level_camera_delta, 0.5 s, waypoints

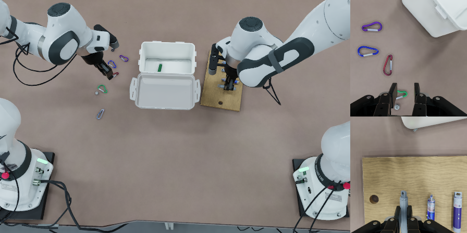R 216 1079 616, -6 100 -4, 18 5 98, 12. L -260 1037 644, 22 97 -4, 68 -18 -71, 32. Camera 1123, 1 91 41, 100 -1 0

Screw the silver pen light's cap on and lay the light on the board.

R514510500505503493488 L456532472502479519500
